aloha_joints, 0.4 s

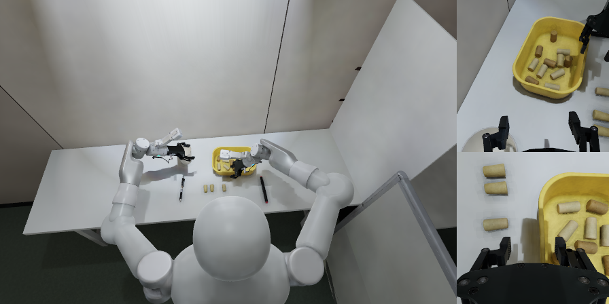R joints 98 31 -112 -77 58 27 44, 515 -45 101, 13 49 -86, 99 -8 10, 49. L joints -67 40 52 -58 -29 23 -71, 593 169 187, 27 -77 -58, -95 -33 0, 71. Camera -112 7 1248, 55 -3 -84, -6 -100 -1
[-1.164, 0.705, 0.905, -1.012, -0.512, 0.406, -1.245, 1.00, 1.715, 0.539, -1.955, -1.346, 1.007, 0.464, 0.760, 0.69]

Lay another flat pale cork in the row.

[-1.164, 0.705, 0.905, -1.012, -0.512, 0.406, -1.245, 1.00, 1.687, 0.206, -2.076, -0.749, 0.780, 0.337, 1.166, 0.70]
